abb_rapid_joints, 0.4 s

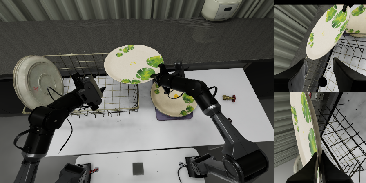R joints 18 81 -72 38 37 55, 378 -91 299, 62 57 -54, -50 -24 -83, 3. L joints -20 64 -77 -15 46 65, 301 139 391, 76 -47 -45, -63 -36 -69, 50. Camera 4 5 865, 47 -3 -88, -6 -100 0
T_ROB_R: MoveAbsJ [18.0,81.0,-72.2,37.5,37.4,54.8], vmax, fine, tool0;
T_ROB_R: g_MoveTo 2.8;
T_ROB_L: MoveAbsJ [-20.0,63.9,-76.9,-14.5,46.2,65.1], vmax, fine, tool0;
T_ROB_L: g_MoveTo 50.1;

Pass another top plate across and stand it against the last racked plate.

T_ROB_R: MoveAbsJ [20.8,88.7,-85.5,42.6,41.9,50.4], vmax, fine, tool0;
T_ROB_R: g_MoveTo 0.0;
T_ROB_L: MoveAbsJ [-29.7,64.6,-74.4,-1.0,39.3,62.0], vmax, fine, tool0;
T_ROB_L: g_MoveTo 53.4;
